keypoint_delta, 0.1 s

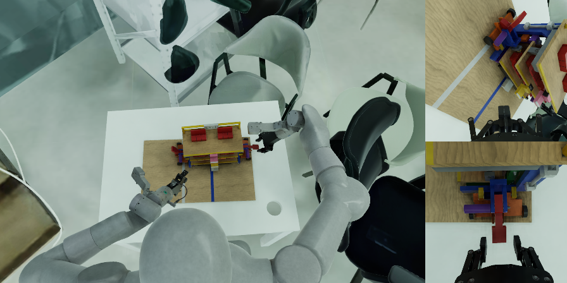R 193 1221 516, -46 89 -1, -9 -4 100, 40. L -115 1153 344, 37 73 57, 36 -68 63, 0. Camera 1278, 0 92 40, 100 1 0

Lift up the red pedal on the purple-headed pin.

R495508499500499499500500499 L500500500500500500500500500
